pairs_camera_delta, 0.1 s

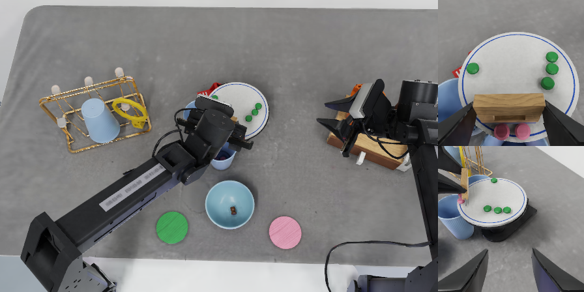R 232 -70 827, -73 -21 65, 51 -80 31, 39. L 11 -59 887, 28 -42 86, 93 33 -15, 58. Camera 976, -2 -37 -93

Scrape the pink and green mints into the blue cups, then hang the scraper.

R: rotation rx=+0.0 ry=+0.1 rz=-0.1 grip=+1 | L: position x=-7 y=+17 z=-8 rotation rx=-0.3 ry=+0.5 rz=-0.6 grip=-41
